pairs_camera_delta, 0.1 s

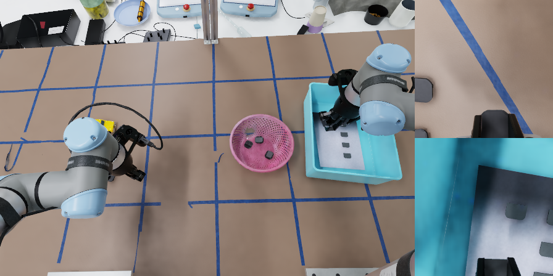R 407 -37 808, 5 43 90, 100 -8 -2, 23. L -232 113 778, 7 38 92, 87 44 -24, 25. Camera 806, -5 -42 -91

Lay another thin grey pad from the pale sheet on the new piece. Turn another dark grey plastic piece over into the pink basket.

R: position x=-15 y=-9 z=-18 rotation rx=+0.0 ry=-4.3 rz=-9.2 grip=-10 | L: position x=+13 y=-12 z=-18 rotation rx=+5.4 ry=+2.7 rz=-1.5 grip=-25
